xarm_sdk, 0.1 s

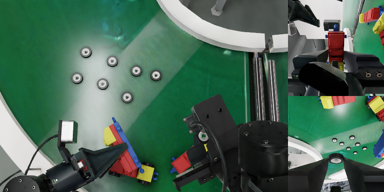R 416 -65 206, 44 36 -82, -64 77 0, 27. L 367 76 133, 68 -73 -1, -1 0 -100, 31. Camera 328 19 750, 24 6 -97, 24 -97 0
right.set_servo_cartesian([416.4, -65.1, 206.2, -179.9, 35.1, -140.5])
right.set_gripper_position(275)
left.set_servo_cartesian([367.2, 75.8, 133.0, -90.3, -0.2, -137.2])
left.set_gripper_position(318)

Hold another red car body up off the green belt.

right.set_servo_cartesian([416.4, -57.6, 206.1, -179.9, 35.0, -139.3])
right.set_gripper_position(137)
left.set_servo_cartesian([366.9, 75.8, 133.0, -90.3, -0.1, -137.2])
left.set_gripper_position(173)
